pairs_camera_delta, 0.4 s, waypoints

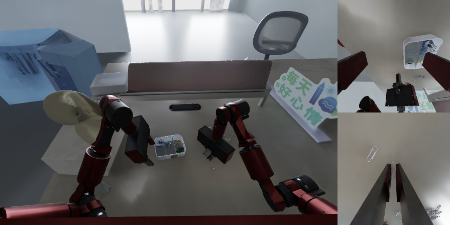R 200 213 767, 3 71 70, -61 -54 58, 7. L -74 167 668, 35 66 66, -1 -70 71, 92. Base. Head 0 45. Camera 717, -1 -71 -71

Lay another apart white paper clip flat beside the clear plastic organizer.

R: position x=-39 y=+28 z=-33 rotation rx=-0.3 ry=-0.5 rz=+1.7 grip=-5 | L: position x=+0 y=+0 z=+0 rotation rx=+0.0 ry=-0.1 rz=-0.1 grip=-1 | base forward=+0 left=+0 turn_left=+0.0
